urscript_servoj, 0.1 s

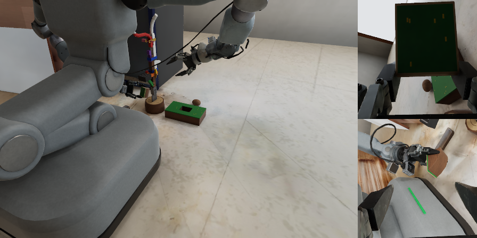R joints -48 -1 -22 107 84 -37 -55, 242 -207 376, -10 86 -50, 37 -43 -82, 78. L joints 26 -41 84 -97 34 0 -37, 243 -46 217, 35 -92 -20, -42 5 -91, 53. Camera -670 -640 755, 76 33 -56, 40 -92 0
servoj([-0.8410, -0.0164, -0.3773, 1.8691, 1.4645, -0.6472, -0.9601]) # right
rq_move(60) # right
servoj([0.4527, -0.7088, 1.4634, -1.6998, 0.5985, -0.0012, -0.6503]) # left
rq_move(122) # left

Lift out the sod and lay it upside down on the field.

servoj([-0.8992, 0.0029, -0.4348, 1.8015, 1.5008, -0.5996, -0.9869]) # right
rq_move(58) # right
servoj([0.4673, -0.7807, 1.4695, -1.6071, 0.6649, -0.0186, -0.7474]) # left
rq_move(226) # left
